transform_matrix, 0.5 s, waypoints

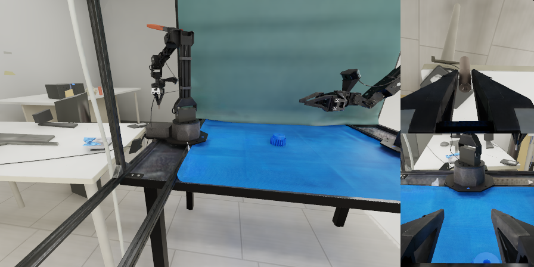R -2 -25 203, -1 100 1, 100 1 1, 50. L 244 691 141, 1 1 -100, -98 -18 -1, 12. Camera -772 271 318, 93 16 -33, 16 -99 0
right matrix: -0.007 1.000 -0.006 -0.002 -0.011 0.006 1.000 -0.025 1.000 0.007 0.011 0.203; gripper: 0.050
left matrix: 0.181 -0.983 0.009 0.244 -0.983 -0.181 0.011 0.691 -0.009 -0.010 -1.000 0.141; gripper: 0.012

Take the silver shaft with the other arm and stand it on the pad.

right matrix: -0.006 1.000 -0.005 -0.002 -0.011 0.005 1.000 -0.025 1.000 0.006 0.011 0.203
left matrix: 0.201 -0.980 0.011 0.257 -0.980 -0.200 0.003 0.838 -0.001 -0.011 -1.000 0.113; gripper: 0.000
